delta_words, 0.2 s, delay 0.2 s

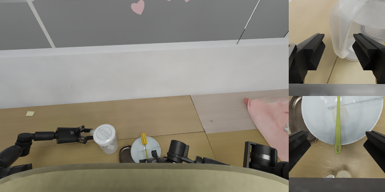R 34 870 259, -21 92 34, 97 15 20, 76. L -350 851 417, 72 61 34, 43 0 -90, 43. Base. Camera 1008, 0 75 66, 100 0 0

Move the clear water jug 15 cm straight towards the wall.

R right 0 tipaway 0 open 2 L left 14 up 12 near 6 tipaway 0 open 1
